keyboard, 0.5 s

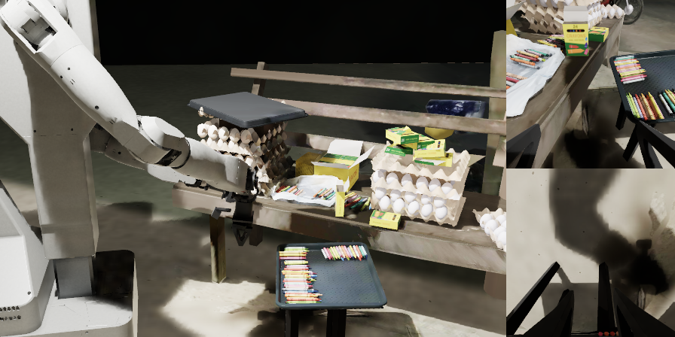R -40 866 1672, -9 99 -8, 7 8 99, 37. L -13 772 1863, 96 26 -10, -10 1 -99, 89. Base. Camera 856, 0 34 94, 100 0 0

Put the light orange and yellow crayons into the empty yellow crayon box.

R> a1 w2 B 25 -2 0.0
